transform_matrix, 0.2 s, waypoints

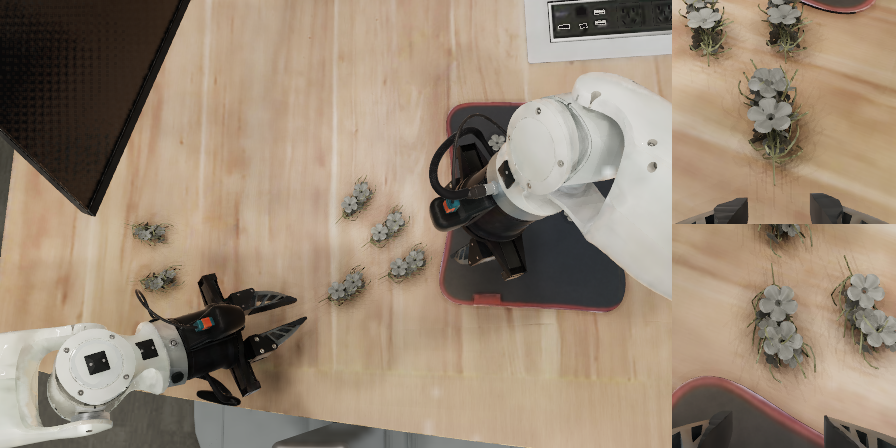R 285 -222 91, -12 41 -90, 95 30 1, 33. L 206 -11 42, 30 -71 -64, -92 -40 1, 23. Camera 120 -205 842, 24 16 -96, -1 -99 -17
right matrix: -0.272 0.954 -0.122 0.285 0.862 0.298 0.410 -0.222 0.427 0.006 -0.904 0.091; gripper: 0.033
left matrix: 0.262 -0.916 0.303 0.206 -0.584 -0.401 -0.706 -0.011 0.769 0.008 -0.640 0.042; gripper: 0.023

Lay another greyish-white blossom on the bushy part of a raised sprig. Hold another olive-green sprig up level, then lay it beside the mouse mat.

right matrix: -0.285 0.950 -0.131 0.293 0.859 0.313 0.404 -0.250 0.425 0.003 -0.905 0.083; gripper: 0.034
left matrix: 0.221 -0.942 0.253 0.213 -0.601 -0.336 -0.725 0.015 0.768 0.008 -0.640 0.050
